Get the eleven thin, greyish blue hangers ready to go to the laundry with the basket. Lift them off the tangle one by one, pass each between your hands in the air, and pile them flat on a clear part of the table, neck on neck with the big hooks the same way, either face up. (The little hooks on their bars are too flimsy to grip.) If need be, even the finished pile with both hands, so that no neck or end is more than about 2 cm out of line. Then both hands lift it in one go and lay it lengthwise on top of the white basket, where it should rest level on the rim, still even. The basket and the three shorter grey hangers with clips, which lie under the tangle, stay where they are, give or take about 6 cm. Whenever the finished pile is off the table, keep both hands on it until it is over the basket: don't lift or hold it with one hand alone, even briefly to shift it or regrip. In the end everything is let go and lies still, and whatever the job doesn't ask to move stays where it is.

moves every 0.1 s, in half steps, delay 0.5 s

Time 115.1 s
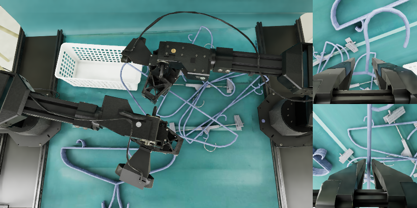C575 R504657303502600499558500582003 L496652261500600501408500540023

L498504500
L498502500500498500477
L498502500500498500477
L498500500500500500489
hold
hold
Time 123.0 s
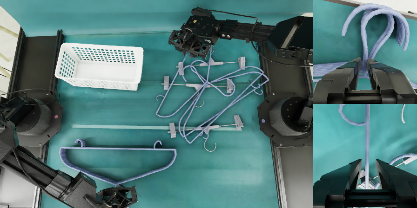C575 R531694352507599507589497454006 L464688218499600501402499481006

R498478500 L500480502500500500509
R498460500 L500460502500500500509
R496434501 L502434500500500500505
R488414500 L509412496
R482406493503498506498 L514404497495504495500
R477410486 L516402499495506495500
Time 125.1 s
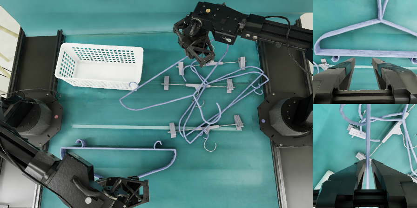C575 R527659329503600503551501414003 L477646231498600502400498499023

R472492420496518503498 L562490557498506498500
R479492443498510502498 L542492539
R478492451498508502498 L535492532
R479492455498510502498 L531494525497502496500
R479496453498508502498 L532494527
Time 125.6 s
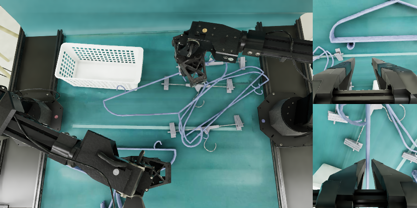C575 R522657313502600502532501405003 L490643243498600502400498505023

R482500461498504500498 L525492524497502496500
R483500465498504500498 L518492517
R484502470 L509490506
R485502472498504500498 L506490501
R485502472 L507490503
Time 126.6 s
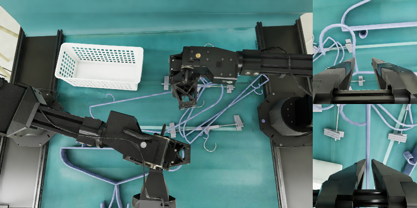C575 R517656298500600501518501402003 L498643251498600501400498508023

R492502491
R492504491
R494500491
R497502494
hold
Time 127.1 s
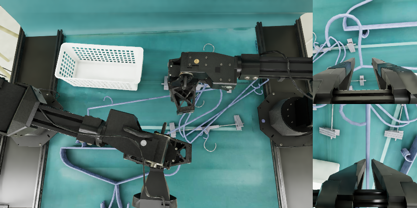C575 R516656295499600501516501401003 L499642252499600500400499508023

hold
hold
hold
L503518506
L504536509502498500500
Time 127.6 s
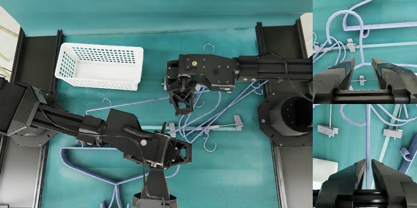C575 R515656294499600501517501401003 L499642252499600500400499508023

L502552510
L499558506
L499548504
L496536503
L496524501
L496514501
L494512501
L494508503
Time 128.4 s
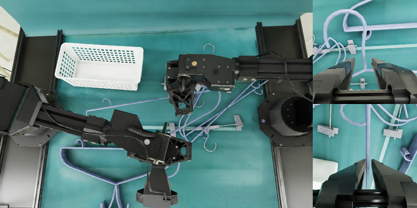C575 R515656294499600501517501401003 L500650253500600501400500508023

L494510503
L494508503
L496506501
L498502498500498502477
L500500498500498502477
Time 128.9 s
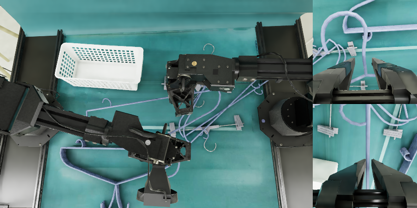C575 R515656294499600501517501401003 L500652253500600501400500508023

L500500500500500502490
hold
hold
hold
R502500500500500500515
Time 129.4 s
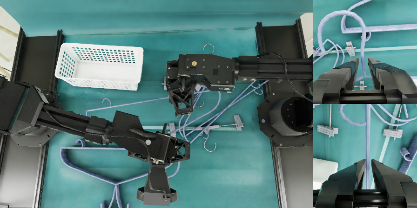C575 R515656294499600501517501401003 L500653253499600501400499508004

R502500500500502500515
R502498498498502500511
R502500500
hold
hold
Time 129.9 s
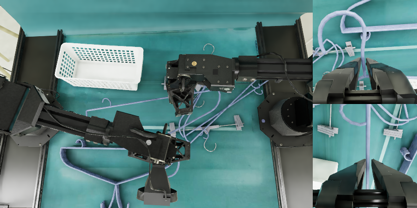C575 R514656294499600501517501401005 L500653253498600501400498508004

hold
R500472500 L500508500
R502448500 L500516500
R516452507500492500500 L488518488
R531466512500482502500 L472518479
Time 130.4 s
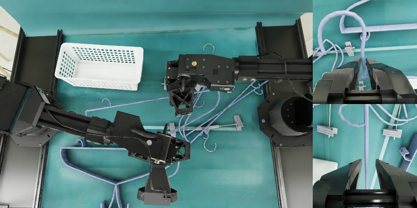C575 R515656294499600500516500401016 L500653253498600501400498508004

R551484523501480504500 L459510467500504502497
R569498530500482502500 L453504456500506500497
R578506534500484500500 L448500451500508498497
R579510532500486500500 L446502451500508498497
R579514532502488502500 L444504452500506500497
R579518532502490500500 L444504454500506500497
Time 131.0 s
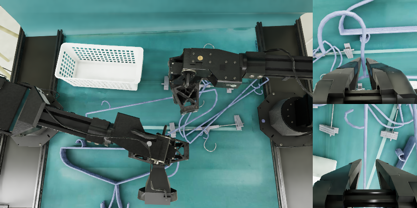C575 R519650295501600500525500403016 L498657252498600501400498506004

R577518532500490500500 L444506454500506500497
R577520532500490500500 L444510454500508500497
R579524532500490500500 L445512456500508500497
R579524530502490500500 L445514456500508500497
R579526530502490498500 L445516458500508500497
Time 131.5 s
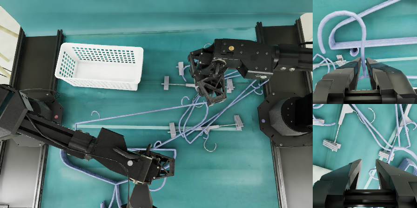C575 R536652301500600500535500406016 L488658242498600501400498510004

R577528528500490498500 L445518458500508500497
R577528530500490498500 L445522458500508500497
R577530530500492498500 L445524460500508502497
R577532528500492498500 L448528461500510502497
R579534528499490496500 L450532463500510500497
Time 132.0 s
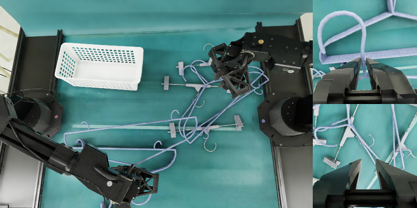C575 R551656306499600500541501409016 L479660234499600501401499513004

R579534528499490496500 L451538467500510500497
R577536528499490496500 L454542470500510500497
R577538528499490496500 L457546478500510502497
R576538526500490498500 L464550480500508502497
R574540527500490498500 L471554485500506502497
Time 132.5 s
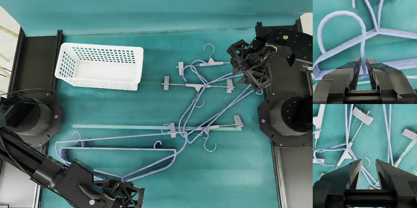C575 R569661313499600500549501413016 L469666224499600501402499519004

R572542525499490496500 L476560492
R548532517497494496500 L479546498
R541532512497492496500 L484530501
R539534511497490496500 L486518501
R539534511498492498500 L484516503503504504497
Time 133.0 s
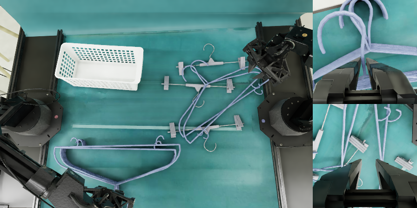C575 R583667318499600501556501417016 L463673219500600500403500524004

R532530508497494496500 L484514501
R523530506497494496500 L484514501
R517530503497492496500 L488510500
R515528501497492496500 L494508501
R515526501497494496500 L498504500
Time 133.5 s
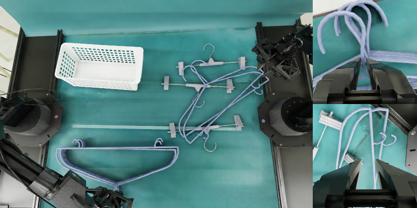C575 R593672322499600501561502421016 L462678218500600500403500524004

R515526501495494497500
R515526501495494497500
R514524499495494497500
R510518498
R506514497
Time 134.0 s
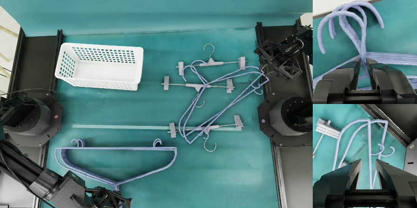C575 R597676324499600502565502424016 L461680218499600500403499525004

R506512497
R506510497
R506510497
R506510497
R504508497
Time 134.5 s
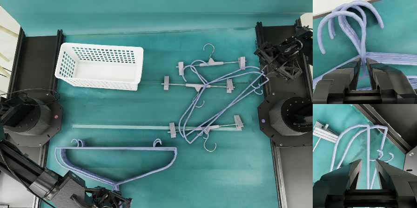C575 R599679325499600502567502426016 L461680218499600500403499526004

R502504500
hold
hold
hold
hold
R500526498 L500512502
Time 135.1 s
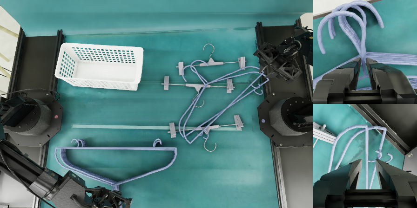C575 R599680324500600500568500426016 L461680218499600500403499526004

R498552498 L500524500
R498570500 L500532502502502500497
R498572500 L500532500
R498556498 L500524500
R500540498 L498518500
R500522498 L498510502
R500510498 L498504500
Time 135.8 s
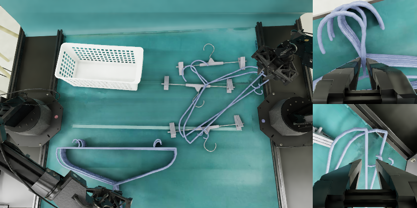C575 R599688324501600500568499427016 L461683218499600501403499526004

hold
hold
hold
hold
hold
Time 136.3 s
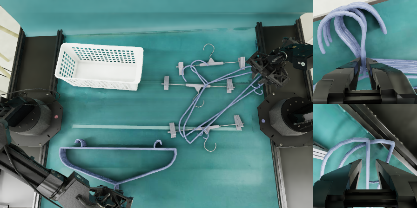C575 R599696325500600500568500427016 L461686218499600501404499526004

R500500498500502502484 L500500500500502500514
R498500498500502502484 L500500500500502500513
R498500500502500500494 L500502500500502500509
hold
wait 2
R498478500 L500480500500500500509
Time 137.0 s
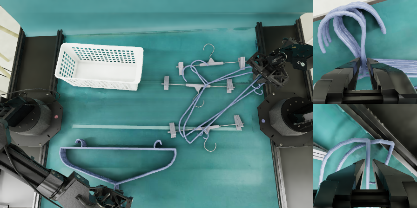C575 R599696324500600500568500427002 L461687219499600501404499527015

R498458500 L500462498500500500509
R494438509500494500498 L502436500498500500505
R486426523500488502498 L511416496
R475428537500476502498 L514406499495508497500
R466432547500468502498 L515404505495518497500
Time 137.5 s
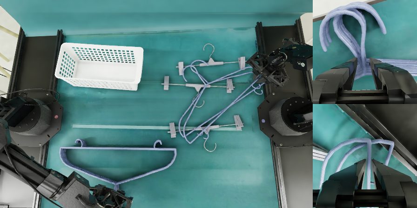C575 R599696324500600500567500426002 L460687219499600501404499527017

R454438549500464502498 L521404512495526495500
R446440547500462502498 L524406518495528495500
R439444542500462502498 L528410527495530497500
R436446539500462500498 L529414533497530496500
R429450532500464502498 L534418540495530497500
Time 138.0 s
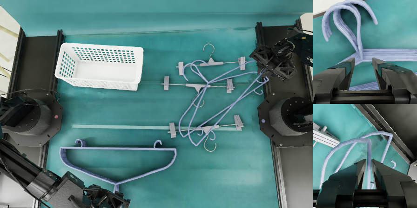C575 R597682328501600500576500435002 L459674219497600503406496534023

R424452529500464502498 L535422544495530497500
R419456524500464502498 L538430552495530497500
R418460518500464502498 L539434554495530495500
R415464512500466502498 L540440558497530494500
R414466508500468502498 L541444563497528494500
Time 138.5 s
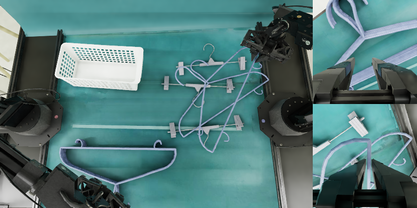C575 R585671337501600499591499458002 L463659225497600503419496558023

R411468505500468502498 L541452565497528496500
R411468501500468502498 L542456569497526496500
R410472497500470502498 L542460571497524496500
R409472495501470504498 L542466571497524496500
R411474493501472504498 L543472573497522496500
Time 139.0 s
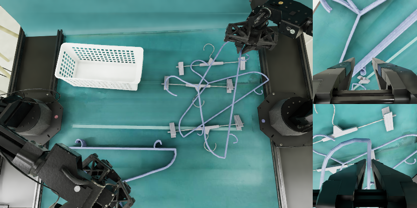C575 R569664340501600499598499481002 L470649236497600503438496578023

R411476491501474504498 L543478573498522498500
R410478487503474504498 L544484571498520498500
R409478483503474504498 L544490571498520498500
R409478481501474504498 L543494573500520498500
R411478480501474504498 L543494573500518498500
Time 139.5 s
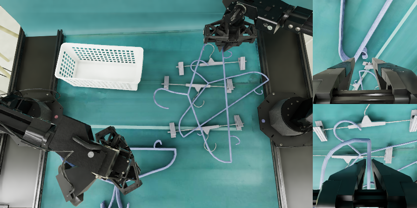C575 R551661339501600498600499503002 L478643251498600502458498591023

R412478478501476504498 L539496568500516500500
R414480478501476506498 L535496565500514500500
R440482483501484506498 L522494543500508498500
R448482485501486504498 L513492526
R449480487501486504498 L508492511
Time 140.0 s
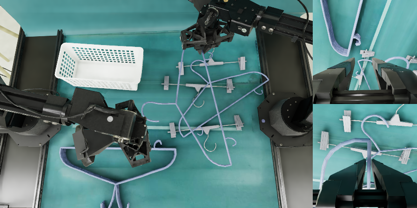C575 R533659336502600498598498520002 L486642265498600501476498597023

R448480483501486506498 L507492507
R456482484503488506498 L507492507
R463480487501490506498 L507492507
R468480490501492506498 L503496507
R472480493501492506498 L502496508
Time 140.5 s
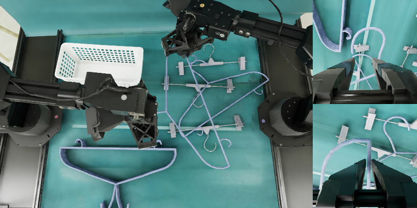C575 R520659332503600498595498532002 L490643272498600501483498599023

R474480493501492506498 L501498504
R476480490501492506498
R476480490501492504498
R473478489501492506498
R478478494501494506498
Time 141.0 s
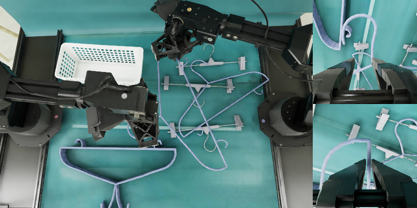C575 R514659330502600498593499537002 L490642273499600501483499599023

R487480494501496506498
R491480496501498506498
R491480496501498506498
R491480498501498506498
R491480498
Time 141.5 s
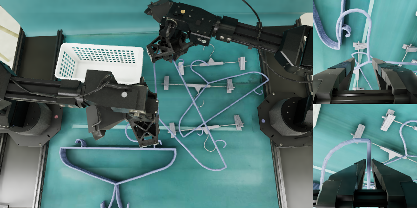C575 R511659329502600498592499540002 L490642273499600501483499598023

R493482497
R495486497
R498488498
R500490500
R500490500
R500492500
R500494500
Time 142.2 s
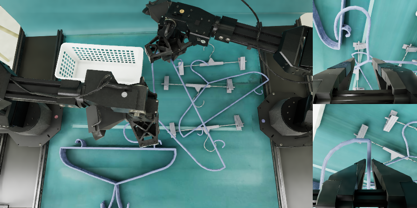C575 R510658328501600498591500540002 L490642273499600501483499598023

hold
hold
hold
hold
hold
L503518506
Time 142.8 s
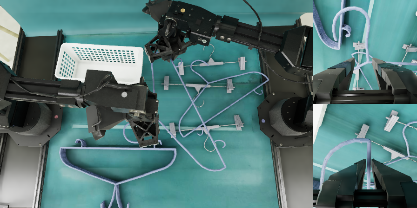C575 R509657328500600498591501541002 L490642273499600501483499598023

L504536509
L502552510
L496562513499500504500
L496550509
L493540507
L493526505
L493518507
L493514505
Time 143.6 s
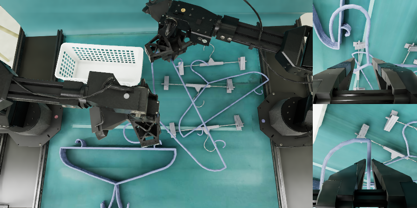C575 R510656328500600498591501541002 L492648274501600501484499599023

L493512505
L493512505
L493510505
L495508505
L496504503500500502477
